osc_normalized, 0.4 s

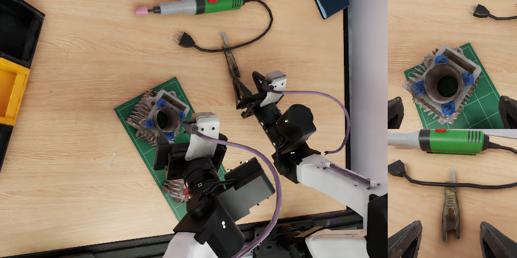R 435 -172 50, 85 29 -44, 31 -95 -1, 56. L 301 34 155, 66 4 -75, 5 -100 -1, 87. Camera 306 207 714, 0 -33 -94, -2 -94 33

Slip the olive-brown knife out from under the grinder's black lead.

[0.001, -0.001, -0.002, 0.000, 0.000, 0.000, -0.21, 0.006, 0.002, -0.010, -0.002, -0.005, 0.006, -0.83]
